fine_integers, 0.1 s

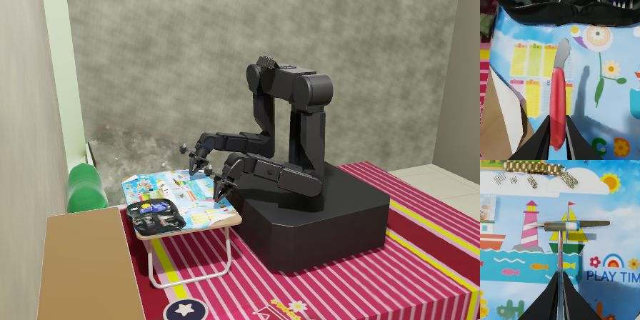R 458 -237 47, 48 -2 -88, -4 -100 1, 5. L 468 83 53, 52 -1 -85, -3 -100 -1, 15. Base. Camera 1062 1552 796, -40 -85 -34, -90 43 0
45830,-23724,4736,30289,-590,7721,454,46789,8346,5348,30235,-524,8478,1543,0,0,0

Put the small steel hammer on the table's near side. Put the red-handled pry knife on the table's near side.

45137,-22546,3561,30306,-574,8224,0,46398,8385,3818,30207,-723,8622,0,-3,0,-2
